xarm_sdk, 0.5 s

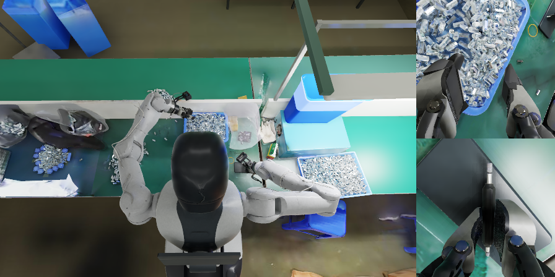R 265 -293 27, 29 28 -92, 70 -71 0, 11. L 539 64 238, -1 -73 -68, -76 -44 48, 34. Camera -45 -31 1319, 37 0 -93, -1 -100 0
right.set_servo_cartesian([264.5, -292.7, 27.3, 179.8, -23.6, 44.9])
right.set_gripper_position(76)
left.set_servo_cartesian([539.0, 64.1, 238.4, 145.0, -33.2, -39.2])
left.set_gripper_position(240)

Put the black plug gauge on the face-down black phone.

right.set_servo_cartesian([263.7, -292.4, 26.0, 179.9, -23.6, 44.8])
right.set_gripper_position(349)
left.set_servo_cartesian([539.1, 64.1, 238.5, 145.0, -33.2, -39.2])
